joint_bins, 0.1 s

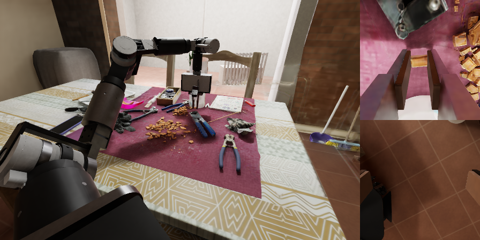R joints 105 60 -66 -114 -26 -78 -148, 333 -530 157, 29 4 -96, 1 -100 -4, 74. L joints -43 57 54 -58 -133 89 136, 690 613 39, 0 0 -100, -59 81 0, 13. Torso joints 271. Base. Head 50 28. Camera 105 38 387, 57 68 -46, 77 -64 0

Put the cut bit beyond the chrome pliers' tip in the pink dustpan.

128 128 128 128 128 128 128 255 126 127 128 127 128 129 128 39 128 128 128 128 128 128
